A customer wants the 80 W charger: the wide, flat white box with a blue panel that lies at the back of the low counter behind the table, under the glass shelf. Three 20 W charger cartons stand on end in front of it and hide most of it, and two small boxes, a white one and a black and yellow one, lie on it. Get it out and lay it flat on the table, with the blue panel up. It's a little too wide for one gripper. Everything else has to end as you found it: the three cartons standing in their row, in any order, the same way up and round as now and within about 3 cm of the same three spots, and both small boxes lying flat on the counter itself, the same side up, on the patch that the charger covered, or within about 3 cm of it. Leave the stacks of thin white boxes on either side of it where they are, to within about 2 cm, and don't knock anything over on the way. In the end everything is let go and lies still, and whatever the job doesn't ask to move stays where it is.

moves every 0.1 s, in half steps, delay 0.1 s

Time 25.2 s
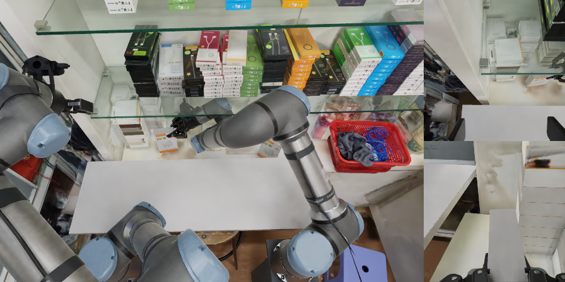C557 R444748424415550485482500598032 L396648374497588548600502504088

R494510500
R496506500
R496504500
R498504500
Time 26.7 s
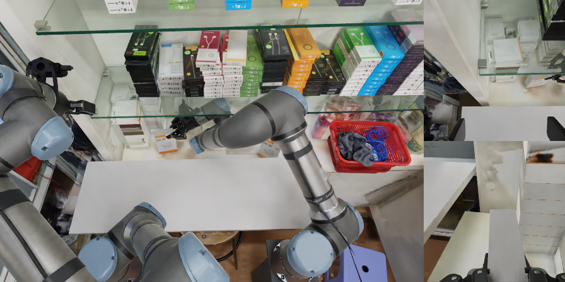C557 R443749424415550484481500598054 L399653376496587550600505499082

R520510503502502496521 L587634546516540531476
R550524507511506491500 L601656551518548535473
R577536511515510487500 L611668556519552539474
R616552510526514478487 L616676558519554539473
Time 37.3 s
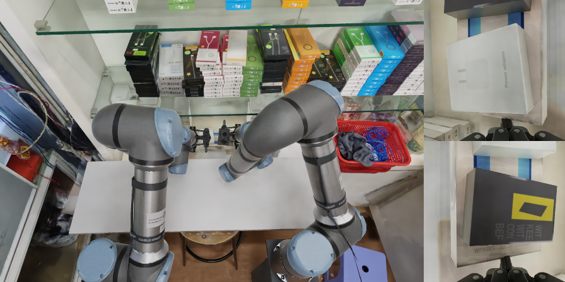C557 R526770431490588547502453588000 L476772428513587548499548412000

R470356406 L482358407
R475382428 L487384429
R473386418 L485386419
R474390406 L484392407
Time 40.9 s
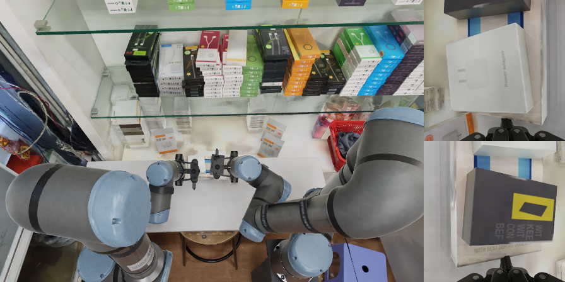C557 R517745378489588547502453588000 L467746375513587548499548413000

R495510490 L503512488
R495508492 L503510490
R495508492 L503510490
R495506492 L503508492
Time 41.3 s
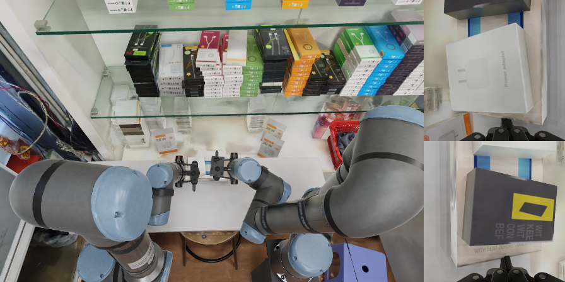C557 R517746377489588547501453588000 L467748374513587548499548413000

R494506494 L503508492
R494506494 L502506494
R494506496 L504508494
R496506496 L504508496
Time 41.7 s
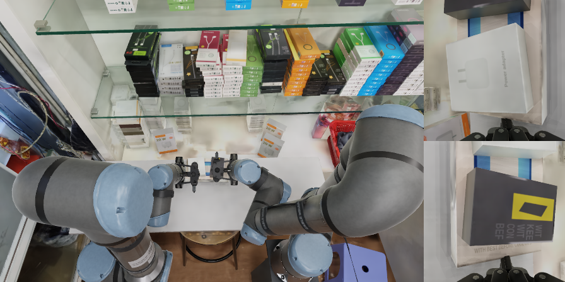C557 R517747376489588547501453588000 L467748374513587548499548413000

R496506498 L504508496
R496506498 L504508496
R496506498 L502508496
R494506496 L502508496
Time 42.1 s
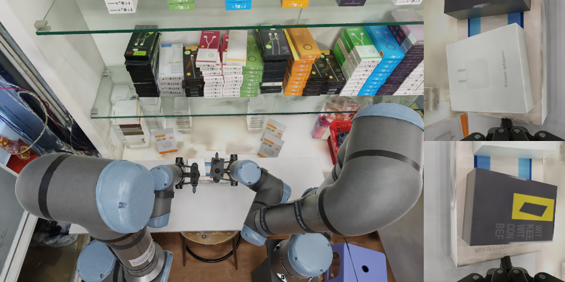C557 R517748376489588547501453588000 L467749373513587548499548413000

R494506496 L502508496
R494506496 L502508496
R494504498 L504506496
R496502498 L504504496
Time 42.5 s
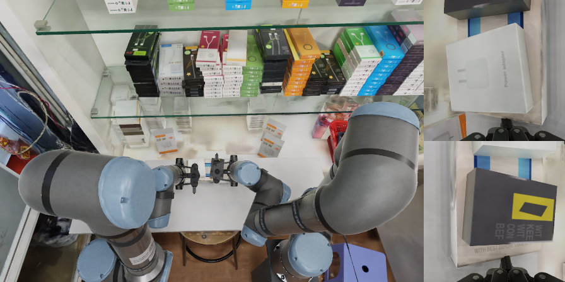C557 R517749376489588547502453588000 L467750373513587548499548413000

R496502498 L504502498
R496500498 L504502498
R496500498 L504502498
R496500498 L504500498
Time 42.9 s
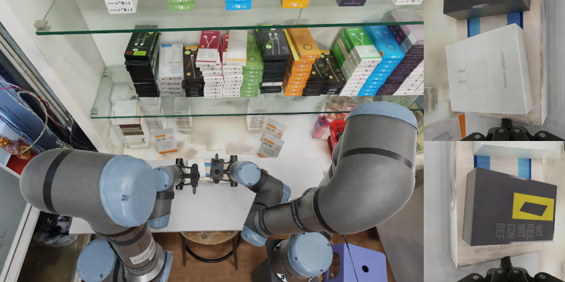C557 R517749376489587547502453588000 L467750373513587548499548413000

R496500498 L504500498
R496500498 L504500498
R496500498 L504500498
R496500498 L504500498
R496500498 L504500498
R496500498 L504500498
R506496498 L492498497
R516494497 L482496499
R530476502494512504514 L462482503496500502500
R542462509490522503505 L443470508492500505500
R545444517482538505512 L437446520483498509500
R541430523477550509512 L436424528477496514500
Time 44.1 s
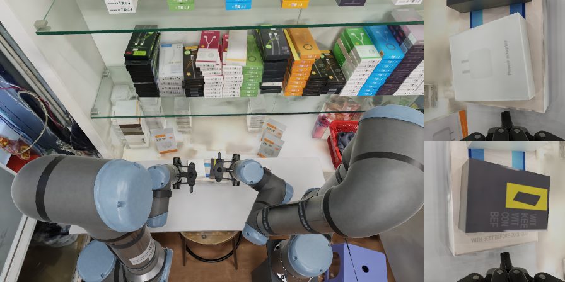C557 R520746376491589545507455589006 L463748374512588546498546411000

R529430520477562512514 L422402531481498511500
R515432515479570517509 L406384528487498507500
R496440502483580521522 L394384519500500500500
R480448493484590527518 L387388510510502495500
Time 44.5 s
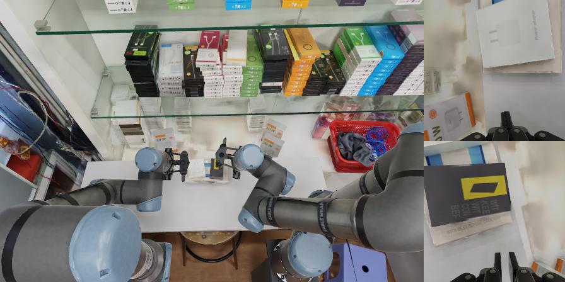C557 R523738379497592538533465588015 L453736378508592540497540408000

R465460482490598529525 L398408503515502491500
R452468475492604534521 L410424500517502491500
R442476468496606534527 L432446495515502493500
R434482464498608536521 L450462497510502495500
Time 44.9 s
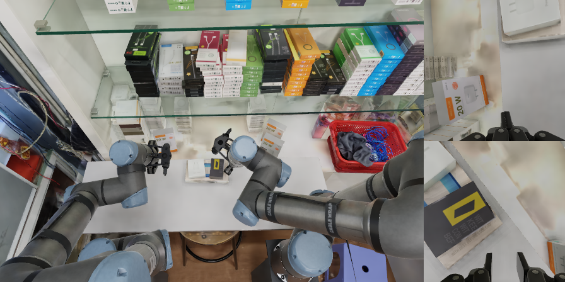C557 R518733376500594535573476564037 L440724378512588545498546411000

R430488461500608536527 L468478496508502497500
R429492459502608534521 L480488497
R432494461502600532528 L490496497
R436496462502592528522 L494498498
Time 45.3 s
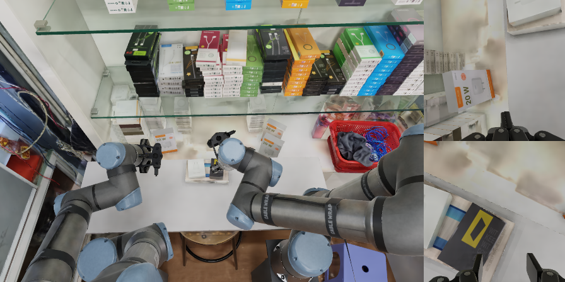C557 R510732372502594534595487530055 L437722378513587548498548413000

R448496468502576524518
R456498473501562520512
R469498480501546514507
R477498486501534510500
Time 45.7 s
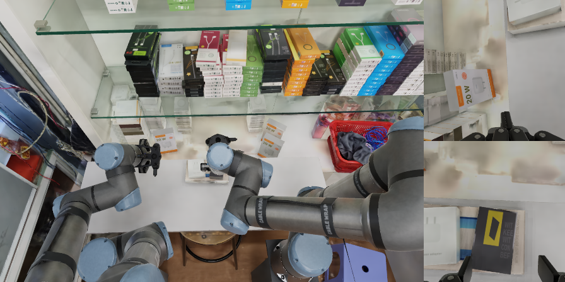C557 R504731368503594534600498497073 L437722378513587548498549413000

R487498491502520506500
R492500495500512504500
R496500498500506502500
hold
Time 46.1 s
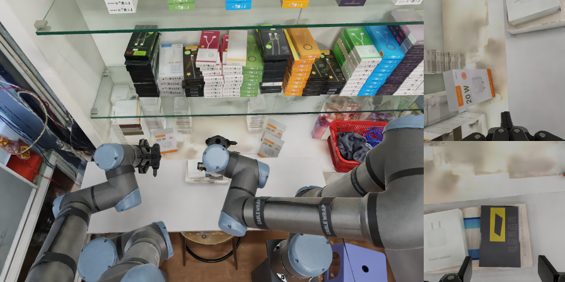C557 R502731367503594534600500491073 L437722378513587548498549413000

hold
hold
hold
R499508508
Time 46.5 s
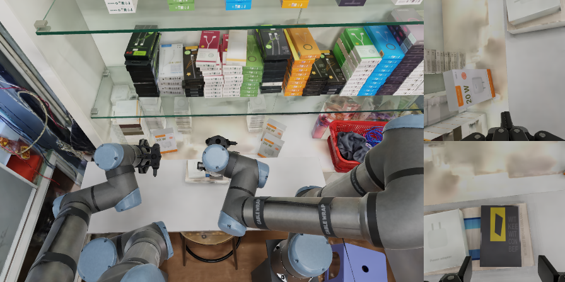C557 R502731367504594534599500490073 L437722378513587548498549413000

R501518518
R502542534
R505562548
R505572548
R507574543
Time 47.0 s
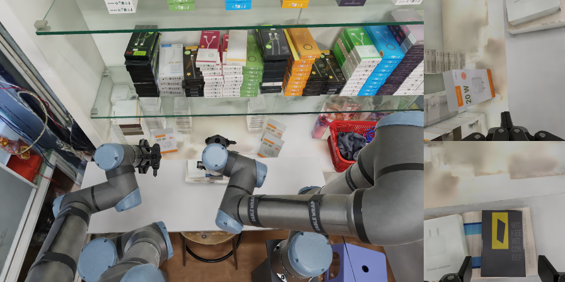C557 R502736371503594534600500490073 L437722378513587548498549413000

R506562530
R507548520
R505530512500500500460
R505516508500500500460
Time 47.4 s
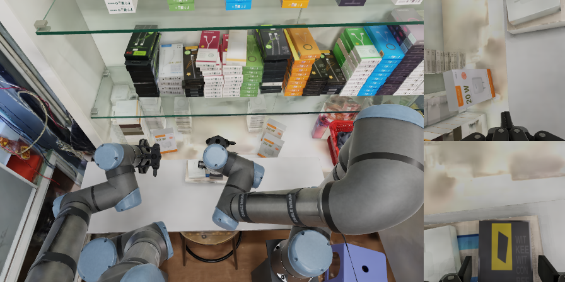C557 R502743375503594534600500490073 L437722378513587548498549413000

R504508504500500500460
R504502502
R504500502500500500460
R504498500500500500460
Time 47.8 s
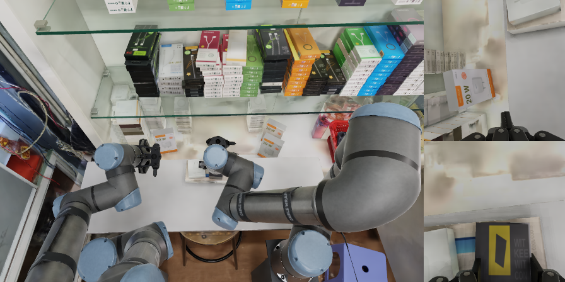C557 R503744375503594534599500490046 L437722378513587548498549413000

R504484500500500500460
R502470500500500500460
R502462500500500500460
R498458500
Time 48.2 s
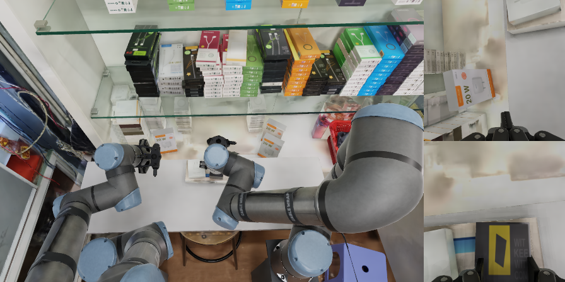C557 R503742375503594534599500490046 L437722378513587548498549413000

R498468500
R498478500
R498486500
R498492502
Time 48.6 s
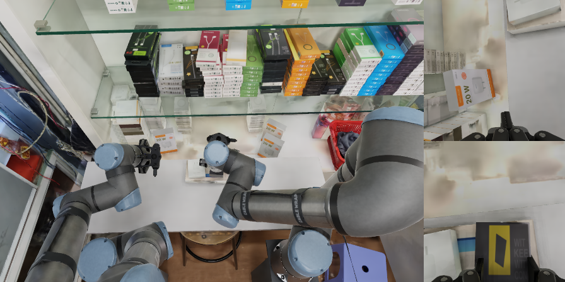C557 R503739375503594534599500490046 L437722378513587548498549413000

R498494502
hold
hold
hold
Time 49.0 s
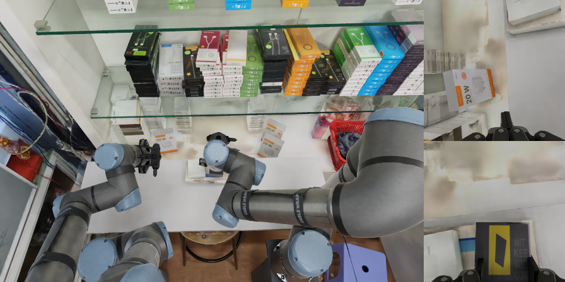C557 R503738375503594534599500490046 L437722378513587548498549413000

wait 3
R503498508506500498490
R505494516512498499490
R511484543528496498490
R518476565540494497490
R524470590552492495490
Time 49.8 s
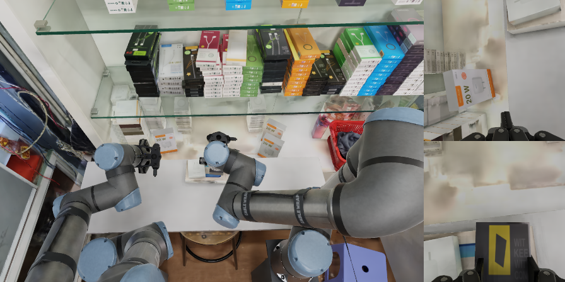C557 R504737379503591541600501491046 L437722378513587548498549413000

R527466606561490494490
R532480618561490494490
R534494625559490494490
R537524631544492495490
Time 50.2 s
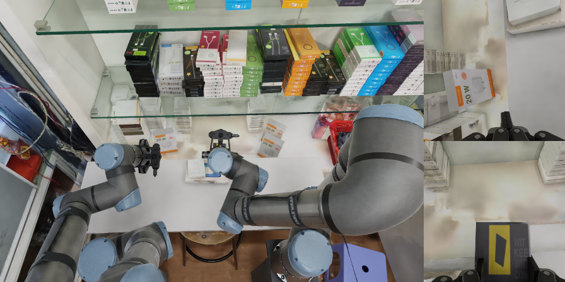C557 R506734392502579562600500495046 L437722378513587548498549413000

R541552635534492496490
R543590637516496497490
R543620639502496498490
R541646637486498501490
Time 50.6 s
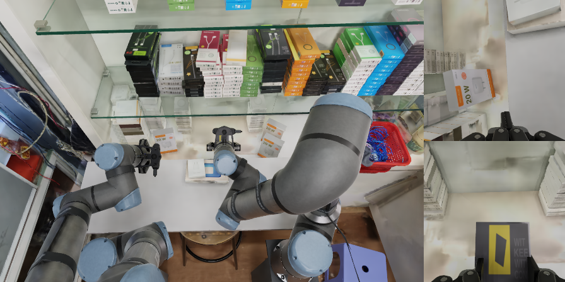C557 R511741408502570571600499498046 L437722378513587548498549413000

R541666635476500502490
R539674635466500502490
R537676637460502503490
R533654633454500503490
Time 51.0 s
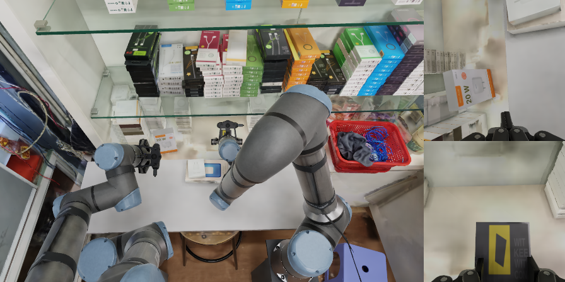C557 R515760425501578563600500498046 L437722378513587548498549413000

R532634626450500503490
R526604614450500501490
R521580604452500501490
R515562581462500501490
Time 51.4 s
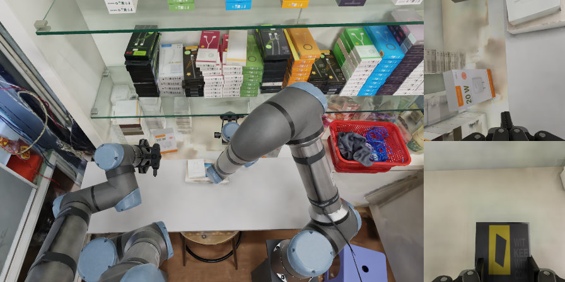C557 R518775440501589546600500498046 L437722378513587548498549413000

R510552563470502500490
R507542541482502501490
R504534524488500499490
R501524512494500500490
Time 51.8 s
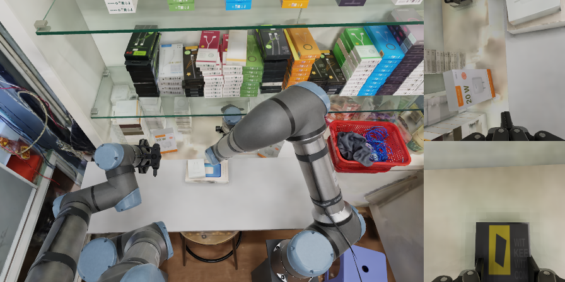C557 R519781448501594535600500498046 L437722378513587548498549413000

R502516506
R500510502
R500506500
R500504500
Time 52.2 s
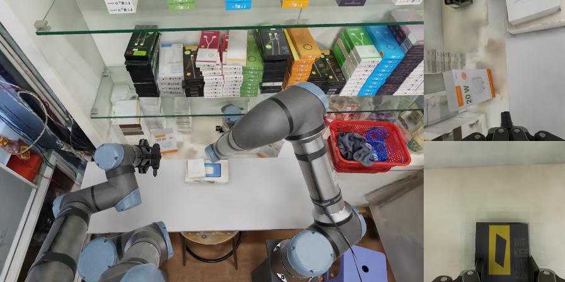C557 R519783448501594535600500498046 L437722378513587548498549413000

hold
hold
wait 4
R500500500500500500529
R500502500500500500529
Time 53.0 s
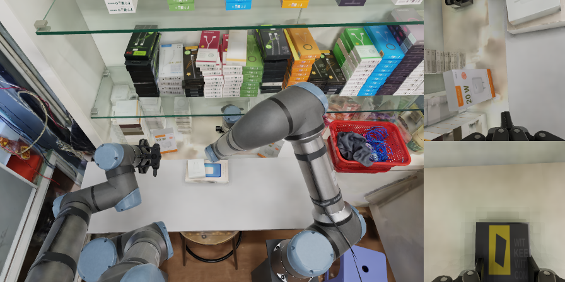C557 R519783448501594534600500498046 L437722378513587548498549413000

R500500500500500500529
R500500500500500500529
R500488496502500500529
R501476492506500500516
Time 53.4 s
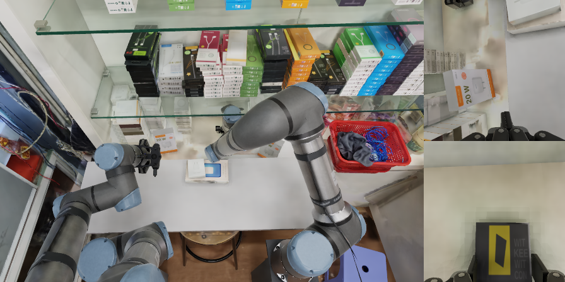C557 R519783448501594534600500498073 L437722378513587548498549413000

R499458480514500501500
R496442470520500501500
R489452453528500502512
R482464443532498502512
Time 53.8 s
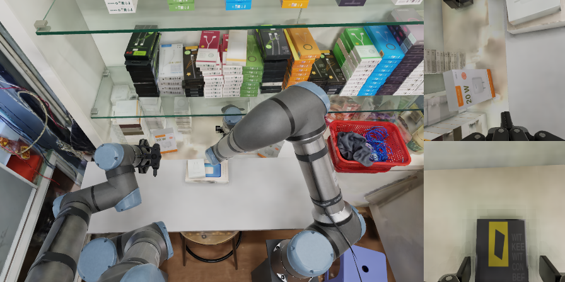C557 R519779446501592540600500498075 L437722378513587548498549413000

R469460426534498504512
R458452411532498506512
R443422390529498510507
R432396375527498512500
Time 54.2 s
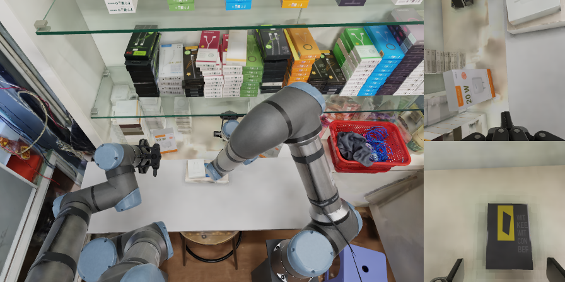C557 R515774436499586552600502499087 L437722378513587548498549413000

R425372363523498512500
R419356356521498513500
R418350352517496511500
R416348348515496511500
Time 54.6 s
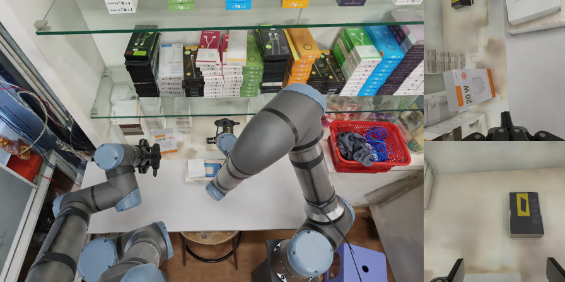C557 R506758420494580560600507500087 L437722378513587548498549413000

R415356340507494509500
R415364334502494506500
R416382324490492499500
R416398316480490493500
